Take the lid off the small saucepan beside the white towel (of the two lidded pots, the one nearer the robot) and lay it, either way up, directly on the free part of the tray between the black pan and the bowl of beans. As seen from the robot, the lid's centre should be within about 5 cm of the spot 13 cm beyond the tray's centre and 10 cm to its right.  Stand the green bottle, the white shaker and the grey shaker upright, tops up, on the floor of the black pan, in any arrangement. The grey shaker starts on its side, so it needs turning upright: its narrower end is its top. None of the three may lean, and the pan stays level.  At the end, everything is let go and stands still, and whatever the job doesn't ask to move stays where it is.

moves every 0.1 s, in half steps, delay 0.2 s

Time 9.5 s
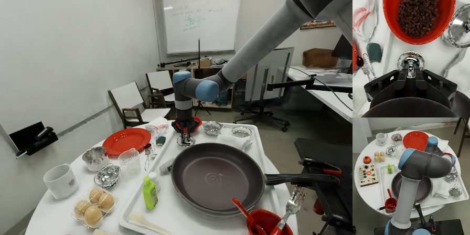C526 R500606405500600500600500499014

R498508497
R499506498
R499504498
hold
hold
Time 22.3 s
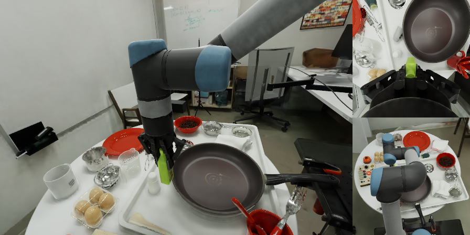C526 R484577331500600500591500459025

R688584538500524500490
R718592530500528500490
R727590515500528500490
R711578502500526500490
R669560493501520502490
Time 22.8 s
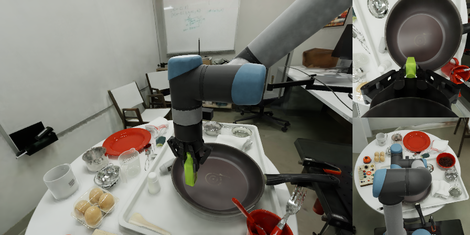C526 R509588336501600500586499449025

R613538493501514502490
R568522494501508502490
R535512496
R515506498
R507502500
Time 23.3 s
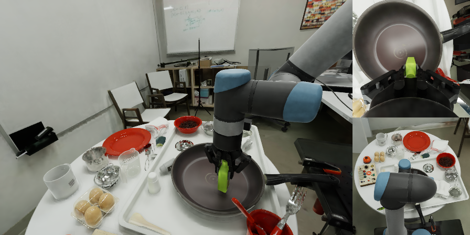C526 R529595335500600500582500442025

hold
hold
hold
hold
hold
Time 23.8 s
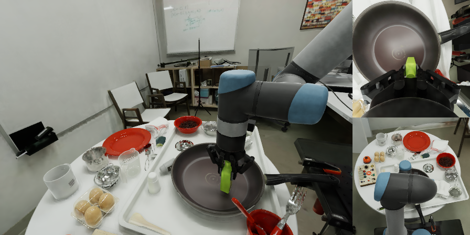C526 R530596335500600500581500442025

R497508499
R497516499
R497518499
R499518498
R501516497499500498539
R501514497499500498539
R501512497499500498539
R501510497499500498539
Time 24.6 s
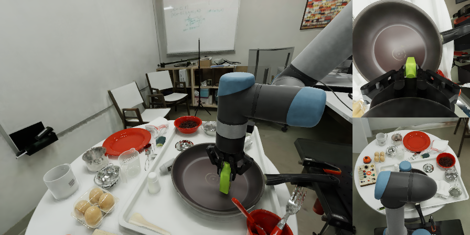C526 R530598336500600500581501442026

R501482497499500498533
R501454497499500498518
R495432499
R488416500
R479420500
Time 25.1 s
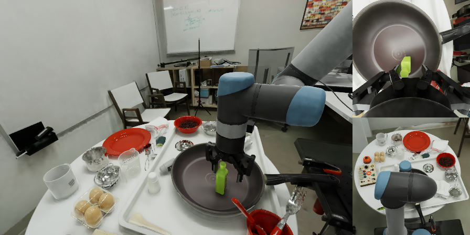C526 R530595335500600500581500442065

R471428502
R476448502
R482466501
R488482500
R493490500
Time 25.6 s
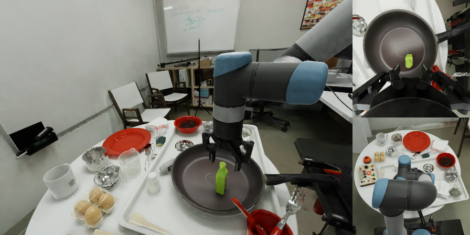C526 R527585336500600500581500442064

R495496499
R497498499
hold
hold
hold
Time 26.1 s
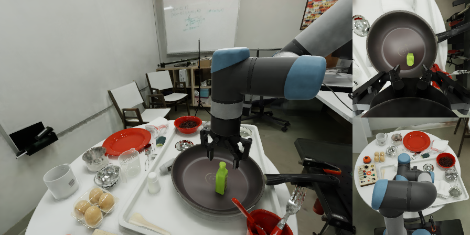C526 R526584336501600500581500442064

hold
R489500504
R453502515500504500500
R401504529500510500500
R342512542500516500500
R291524546500520500500
R256540545500524500500
R304538531500518500500
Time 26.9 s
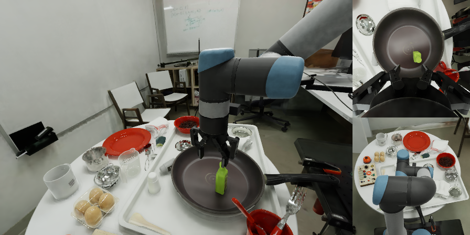C526 R509584341500600500578500437064

R301550522500520500500
R311558511500520500500
R323562504499518498500
R355556500499516498500
R401542497499510498500
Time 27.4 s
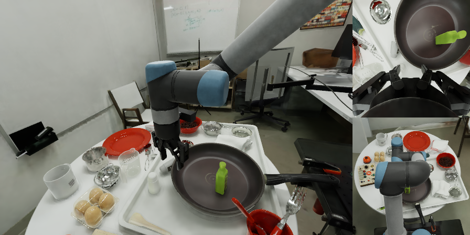C526 R481590344500600500572501430064

R441530497499506498500
R471520498
R487512498
R496510500
R499508498
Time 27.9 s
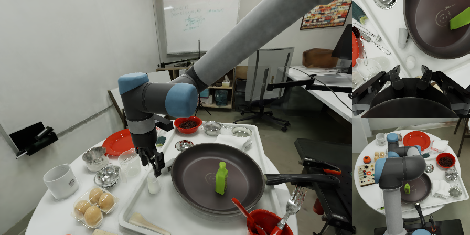C526 R469594344500600500569500427064

R500506500
R502504499
hold
hold
hold
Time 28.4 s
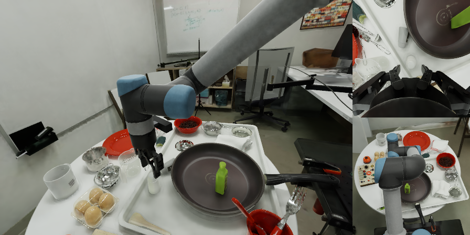C526 R469595344501600500569500427064

hold
R500512500
R500524500
R500536500
R500544500
R500538500
R500540500
R500542500
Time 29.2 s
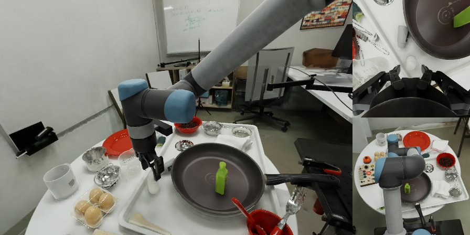C526 R469599344501600500569500427064

R502544499
R502548499
R502540499
R500534500
R500528500
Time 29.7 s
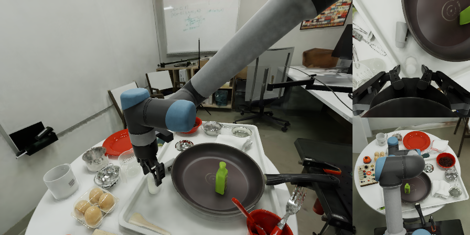C526 R469606344501600500569500427064

R500520500
R500514500
R500508500
R500504500
R500502500500500500460
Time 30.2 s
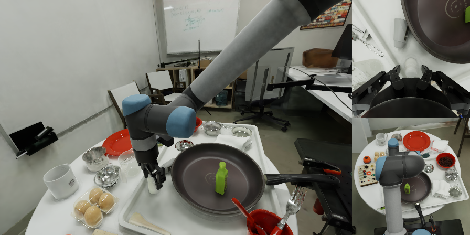C526 R469609344501600500569500427064

R500502500500500500460
R500500500500500500460
hold
R500498500500500500460
R500498500500500500462
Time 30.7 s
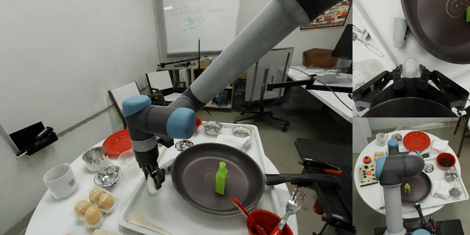C526 R469609344501600500569500427038

R502498499500500500463
R502498499500500500463
R502498499500500500463
R500498500
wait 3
R502464499
R502432499
R525400500
R544378500
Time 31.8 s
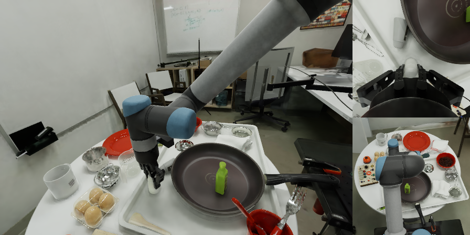C526 R469608344501600500569499427037

R564378500
R579384501
R579402501
R574418501
R554442501
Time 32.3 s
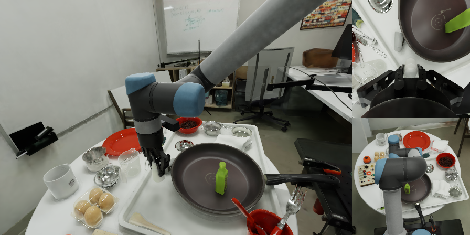C526 R477591343501600500569499427037

R536460502
R518476503
R509486504
R504490502
R502492503
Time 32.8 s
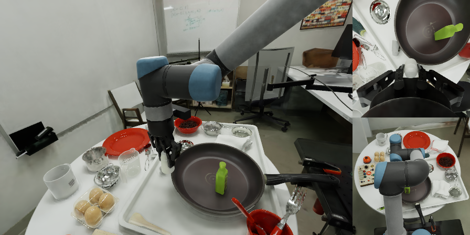C526 R484585343501600500569499427037

R499494503
R499496503
hold
hold
hold
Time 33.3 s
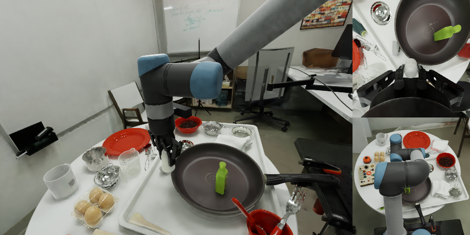C526 R484584343501600500569500427037

hold
R504506500500504500490
R518520503500516500490
R540538505500534500490
R565558504500554500490
R590574504501572502490
R607584501501584502490
R617586495501590502490
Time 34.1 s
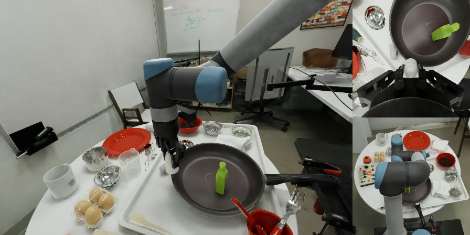C526 R489589344501600500557500418037

R616582494500588500490
R605570491500580500490
R582552490500562500490
R555534492500542500490
R534520495500524500490
